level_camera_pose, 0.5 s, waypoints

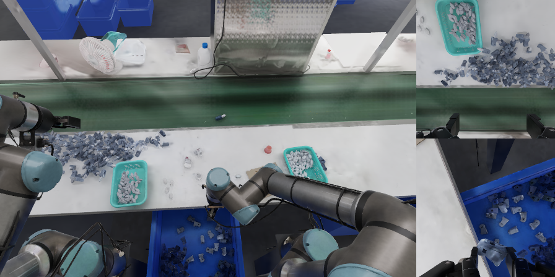R 37 990 293, 0 100 0, -32 0 -95, 40. L -467 618 450, -1 88 48, -100 1 -4, 87. Camera 1047, 1 84 55, 100 -1 0
R509748323500600500468500405040 L383655362499588548400501496087

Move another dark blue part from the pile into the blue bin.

R507750309500600500488500401000 L383655362499588548400501496088
